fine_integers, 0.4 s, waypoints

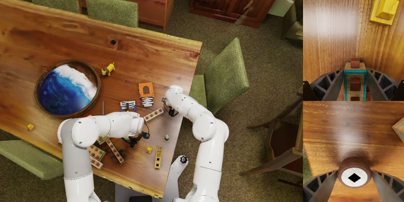R 586 -192 19, 25 -8 -97, 30 95 0, 52. L 374 52 27, 0 0 -100, -96 27 0, 31. Camera 55 -39 1285, 41 -1 -91, -4 -100 -1
58575,-19204,1940,4334,28475,-577,5156,37385,5156,2676,18963,-25029,-37,3121

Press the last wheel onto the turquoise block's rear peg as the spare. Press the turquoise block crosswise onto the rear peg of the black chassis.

58778,-18085,7154,8711,27932,1563,3910,40148,4643,7692,22203,-21315,2469,1866
